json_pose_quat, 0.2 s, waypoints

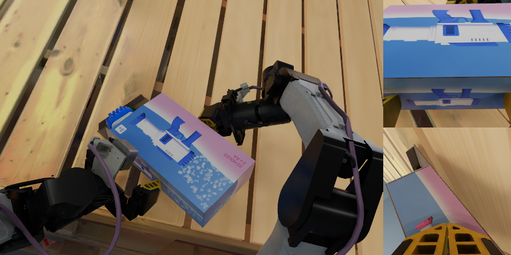R 366 -132 91, -5 73 -68, -43 -63 -65, 0. L 228 -26 89, 70 -64 -32, -55 -77 32, 94. Camera 1 -5 709, 49 -15 -86, 16 -95 26
{"right": {"position": [0.366, -0.132, 0.091], "rotation": [0.386, -0.896, 0.190, 0.111], "gripper": 0.000}, "left": {"position": [0.228, -0.026, 0.089], "rotation": [0.300, 0.796, -0.159, 0.501], "gripper": 0.094}}

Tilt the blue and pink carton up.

{"right": {"position": [0.353, -0.117, 0.067], "rotation": [0.465, -0.856, 0.160, 0.162]}, "left": {"position": [0.237, -0.045, 0.099], "rotation": [0.238, 0.780, -0.161, 0.556]}}
